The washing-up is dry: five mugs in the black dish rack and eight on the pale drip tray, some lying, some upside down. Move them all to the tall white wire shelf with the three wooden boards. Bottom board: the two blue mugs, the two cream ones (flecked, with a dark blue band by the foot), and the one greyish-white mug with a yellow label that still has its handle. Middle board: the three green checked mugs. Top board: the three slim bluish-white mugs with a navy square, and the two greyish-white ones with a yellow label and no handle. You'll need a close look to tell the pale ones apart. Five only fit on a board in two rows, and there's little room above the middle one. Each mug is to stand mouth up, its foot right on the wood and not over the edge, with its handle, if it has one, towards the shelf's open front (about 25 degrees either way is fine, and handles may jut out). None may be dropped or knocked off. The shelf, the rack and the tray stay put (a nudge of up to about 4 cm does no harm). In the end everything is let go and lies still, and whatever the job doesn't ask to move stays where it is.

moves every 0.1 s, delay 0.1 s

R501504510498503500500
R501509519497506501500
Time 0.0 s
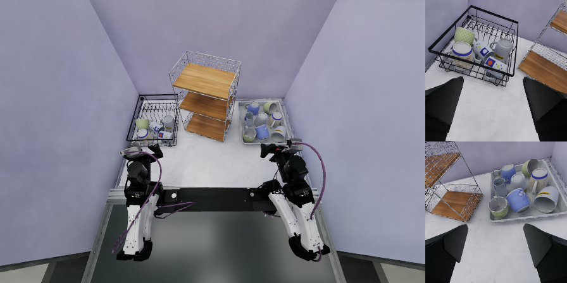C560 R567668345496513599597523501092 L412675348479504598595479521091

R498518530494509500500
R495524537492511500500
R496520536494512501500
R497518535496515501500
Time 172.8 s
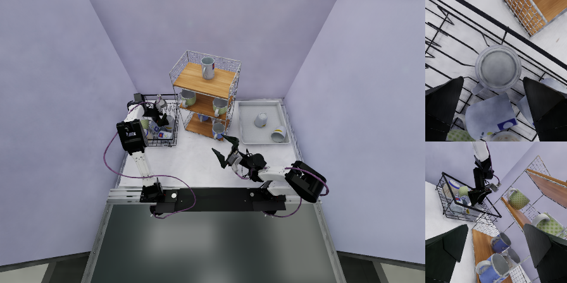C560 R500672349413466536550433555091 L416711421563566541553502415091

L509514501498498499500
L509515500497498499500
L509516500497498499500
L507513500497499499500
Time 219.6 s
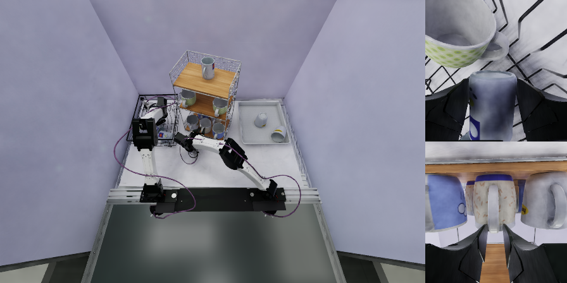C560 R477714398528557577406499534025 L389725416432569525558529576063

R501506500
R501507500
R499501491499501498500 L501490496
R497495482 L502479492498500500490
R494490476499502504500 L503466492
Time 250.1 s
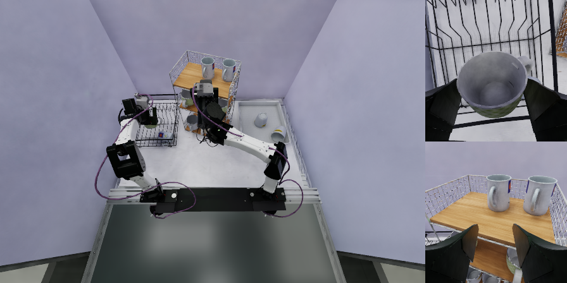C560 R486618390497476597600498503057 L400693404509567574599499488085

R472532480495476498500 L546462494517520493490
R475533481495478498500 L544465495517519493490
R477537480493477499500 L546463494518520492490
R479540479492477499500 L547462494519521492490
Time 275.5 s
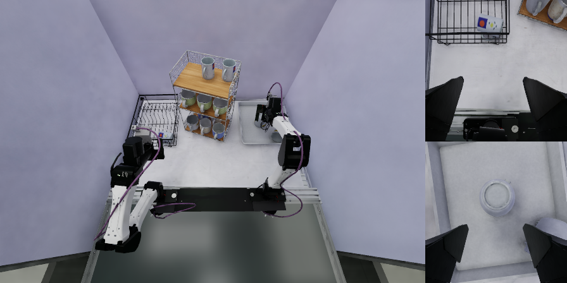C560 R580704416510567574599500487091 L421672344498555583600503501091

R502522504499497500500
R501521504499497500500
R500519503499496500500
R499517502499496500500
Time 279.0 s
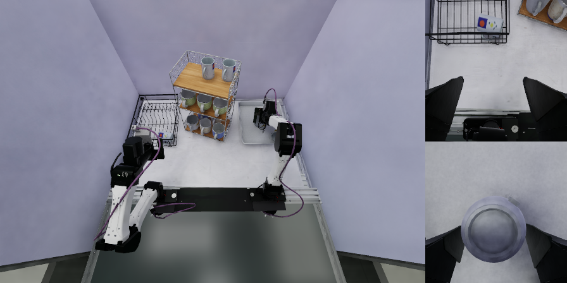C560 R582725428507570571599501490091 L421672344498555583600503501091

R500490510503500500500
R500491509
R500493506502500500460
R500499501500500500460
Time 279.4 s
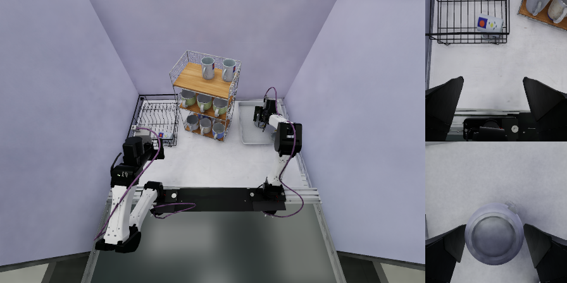C560 R582722431507567574599501490081 L421672344498555583600503501091

R500503498499500500460
R500503498499500500460
R500503498499500500460
R500503498499500500460
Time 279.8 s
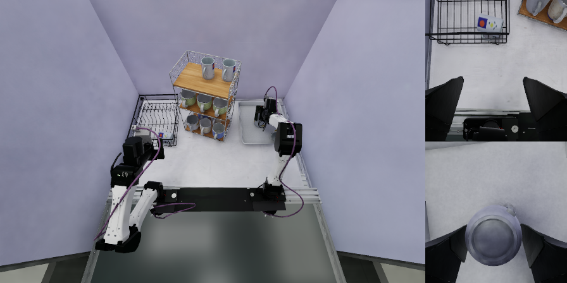C560 R582722431507567574599501490079 L421672344498555583600503501091

R500503498
R500503498
R500503498
R500503498
R500503498
R500503498
R500503498
R500503498
R500503498
R500503498
R500503498
R500503498
R499503498
R500503498
R500503498
R500503498
R499503498
R500503498
R500496497 L505500502499502498500
R500490496498500500490 L509499504497503497500
R500479496498500499490 L517497507495506496500
R501468497499500498490 L523495509494508494500
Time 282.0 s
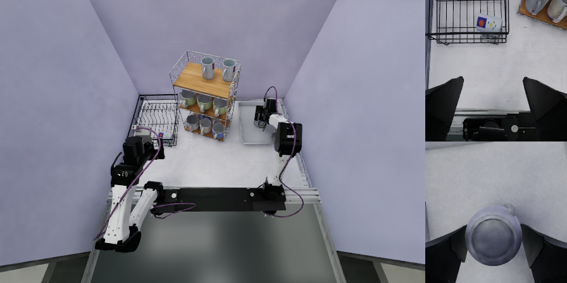C560 R582722431507567574599501490079 L421672344499556583600503500091

R497461492503497491490 L531492510492511493500
R493455488508494485490 L535492510490512492500
R487450481512491479490 L541490510489514492500
R481445479515489475490 L544491510487514492500
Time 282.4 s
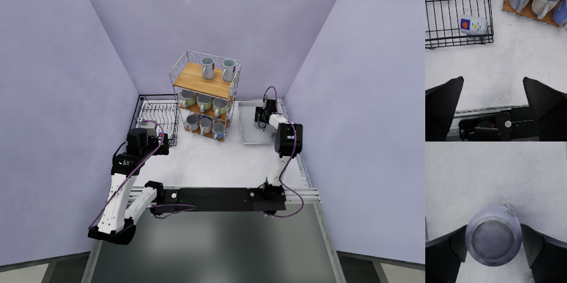C560 R581721425509570571600493495079 L431670350513563577599496487091

R486447492516492480490 L533494505490510494500
R488444496519493481490 L533493503491509495500
R490441497522494481490 L534493503490508496500
R493441499522495483490 L531490501492508497500
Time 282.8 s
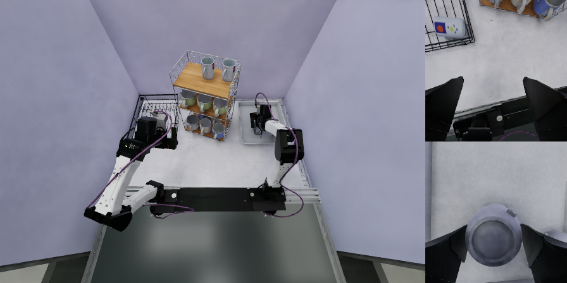C560 R575720417510568573598479506079 L441669353522570568597491477091

R486438495522494482490 L535491503491507498500
R484437496524493481490 L536496502489507500500
R488439498523495484490 L530495499491505500500
R485438494524494483490 L533497499490506502500
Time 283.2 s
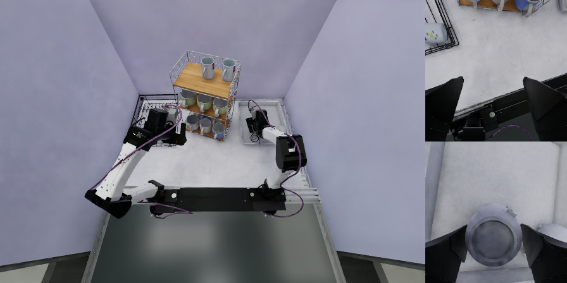C560 R570717409512562578592464515079 L453666356530574559594487468091

R484436494525494483490 L532501498488505504500
R488440497524495486490 L527501497489504505500
R483440492524494485490 L526508496488505508500
R482439491526493484490 L520514492487505511500
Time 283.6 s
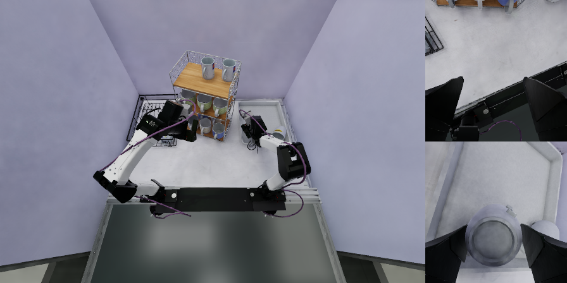C560 R564714402511555583583449522079 L465665357534580549591485461091

R487443495524496487490 L512510492490504510500
R483443492524495487490 L509513491490505511500
R482441492525495486490 L504516490490505513500
R477442484526493483490 L502515490490505514500
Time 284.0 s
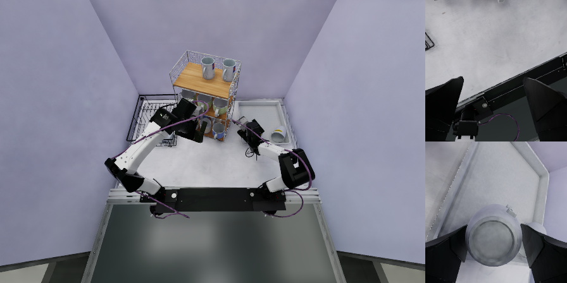C560 R558710394509545589570434527079 L472669356530588538589489457091

R471443479526491482490 L501516491490506515500
R470443481526492483490 L498515490491506514500
R471445481526493484490 L494512491493506513500
R482448490523498491490 L492506492496505510500
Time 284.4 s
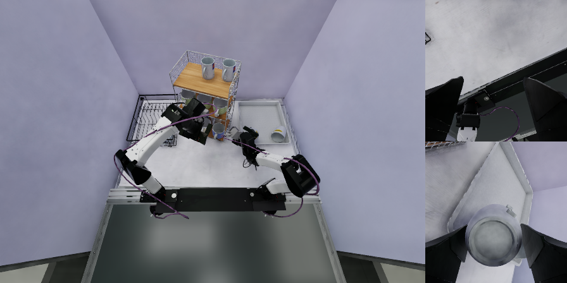C560 R548708386501536593551420530079 L475674356523593529588493454091

R482451489522498492490 L492504494497504509500
R480452487521498492490 L493503495497504508500
R482455488520499495490 L494503496498503507500
R474460484518497495490 L493503496498503506500
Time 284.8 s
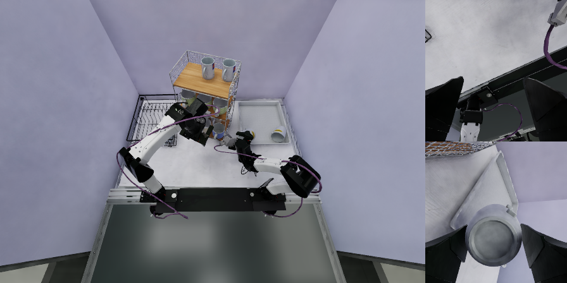C560 R538704379494527596531409527079 L475675355519595526587496451091

R475464483517498495490 L492502495498502505500
R477468483516499495490 L492501495499502505500
R472475480514497494490 L492501495499502505500
R473477480513498494490 L493501495499502505500
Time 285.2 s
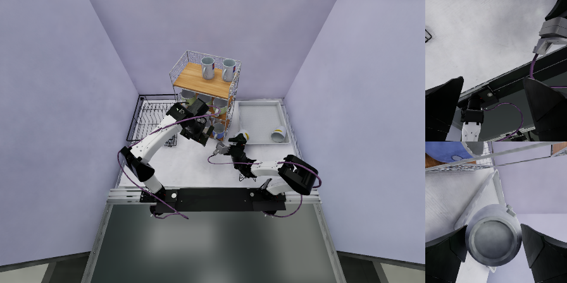C560 R531703374488521597520405523079 L475675355519595525587496451091

R471478478513498495490 L494500496499501504500
R468478478512498495490 L496500497
R467478479512498496490 L498500499
R465478479511499496490
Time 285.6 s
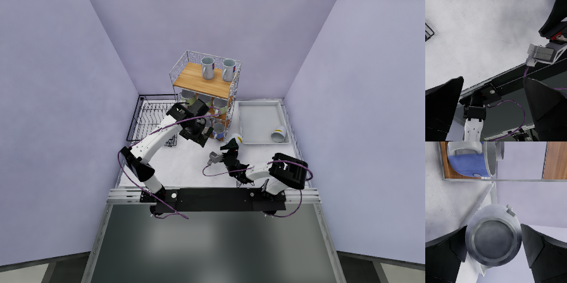C560 R520705366480518596502402519079 L474675354516596524586499450091

R473474487510501501490
R468471489510502502490
R465469490510502503490
R457472486510501501490
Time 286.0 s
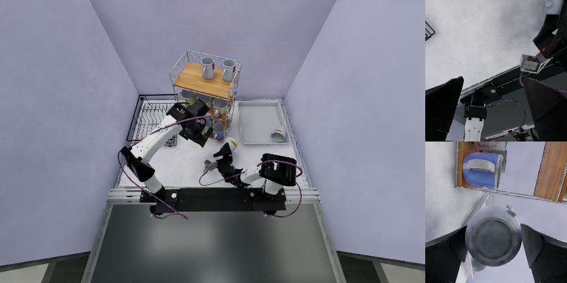C560 R511706360476516596488402513079 L473676354515596524586499450091

R464474488508501503490
R465473490508502503490
R464472492508503503490
R456473490508503501490
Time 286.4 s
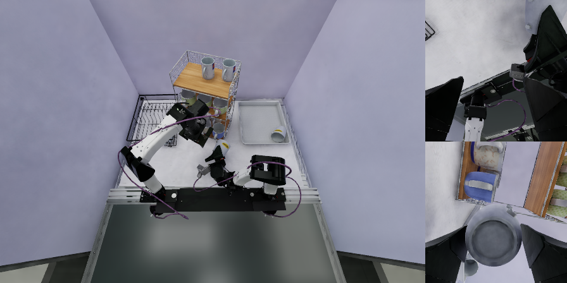C560 R501707356472515595480403509079 L473676354515596524586499450091

R463474491507503502490
R464472492506503501490
R464471493506503500490
R457470493506503498490
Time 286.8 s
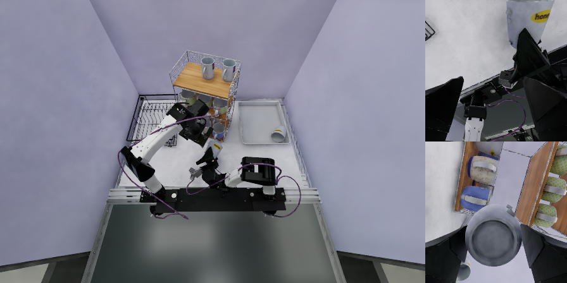C560 R488705354471512595473404504079 L473676354515596524586499450091

R466474493505503499490
R470469496505503498490
R475464499505503498490
R474460501505504498490
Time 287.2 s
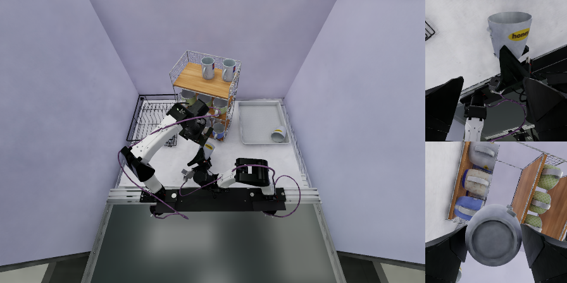C560 R478704352469512594468405501079 L473676354515596524586499450091

R479463501504503501490
R486464502504504502490
R491466502503504502490
R492465503503504503490
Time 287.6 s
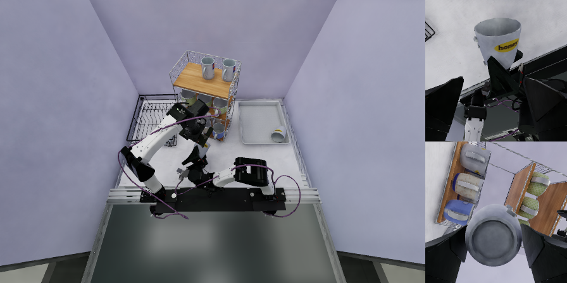C560 R473699353469511594463407499079 L473676354515596524586499450091

R492463504503504505490
R494464504503504506490
R495464503503503507490
R496463503503503508490
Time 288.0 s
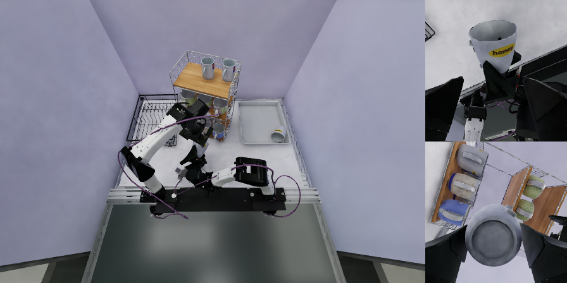C560 R470697353469511594459409498079 L473676354515596525586499450091

R497461504503503509490
R497459504502503509490
R497459504502503510490
R497460503502503511490
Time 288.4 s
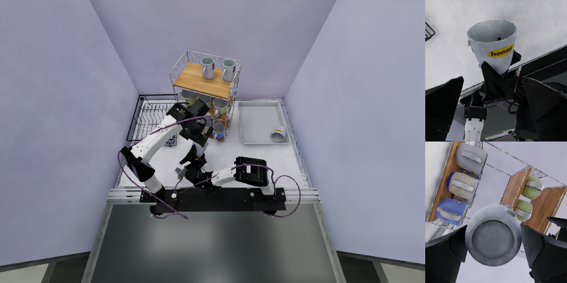C560 R470697353470512595457410497079 L473676354515596525586499450091

R497460502502503512490
R498460502502503512490
R498460502502503512490
R498461502502503512490
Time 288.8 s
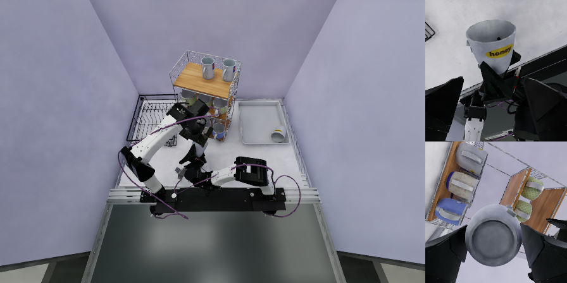C560 R470696354470512595456410497079 L473676354515596525586499450091

R499463501502503512490
R502469501502503510490
R504482501501502506490
R504496501
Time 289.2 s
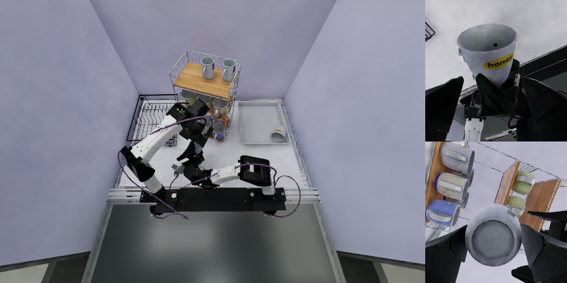C560 R469687354470508595466406497079 L473676354515596525586499450091

R501505500
R500507500
R499507499
R499507499
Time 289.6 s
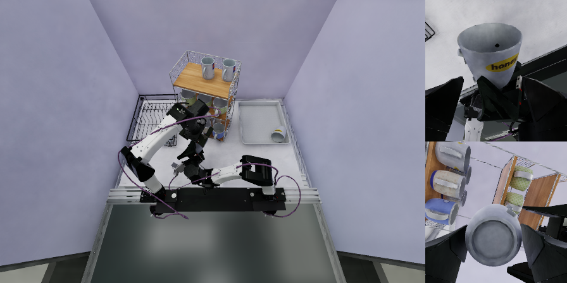C560 R470685354471507596467406497079 L473676354515596525586499450091

R499507499
R499507500
R499507500
R499507500
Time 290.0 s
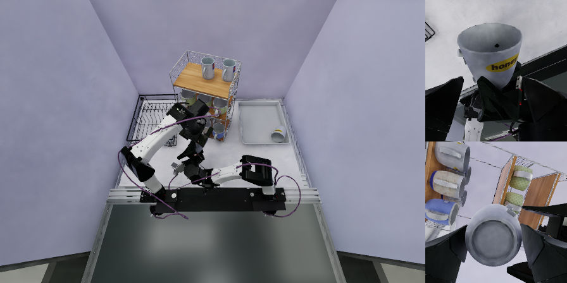C560 R470685354471506596468405497079 L473676354515596525586499450091

R499507499
R499507500
R500507500
R500506500
R500504500
hold
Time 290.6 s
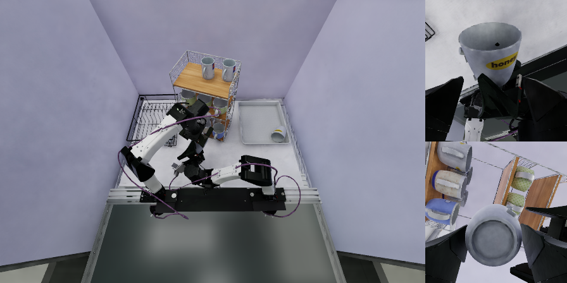C560 R470686354472507596466406497079 L473676354515596525586499450091

hold
hold
L501507502499499497500
L503514505498497494500
L502514504499498494500
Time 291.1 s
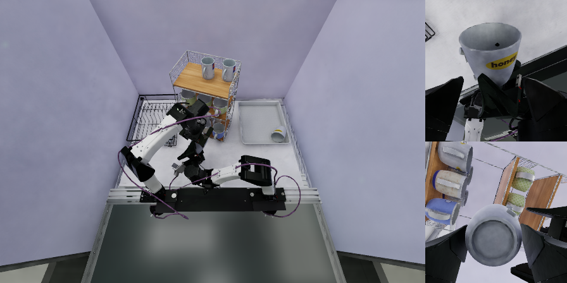C560 R470687354471507596466406497079 L474676354516596524586499449091

L501514504499497495500
L501508505501497495500
L500507504501497495500
L498506503501497496500
